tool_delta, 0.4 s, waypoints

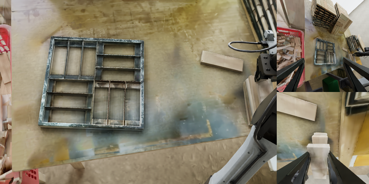R 446 751 375, 0 100 -1, 100 0 1, 44. L -314 499 271, 32 62 72, 87 -50 4, 98. Camera 852, 8 92 39, 100 -8 0

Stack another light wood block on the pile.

R501499517500499500456 L500500500501499501500
